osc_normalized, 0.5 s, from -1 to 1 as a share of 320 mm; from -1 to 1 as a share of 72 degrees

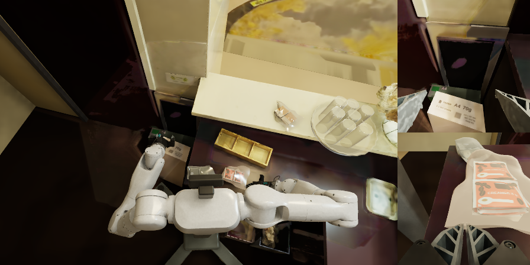R 167 -250 34, 24 78 -58, 96 -30 -1, 1. L 450 201 134, 78 -10 -61, -14 -99 -2, 83. Camera -126 34 1279, 46 -2 -89, -4 -100 0

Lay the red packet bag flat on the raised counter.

[0.000, 0.000, 0.064, 0.000, 0.000, 0.000, 1.00, 0.000, 0.000, 0.000, 0.000, 0.000, 0.000, -1.00]
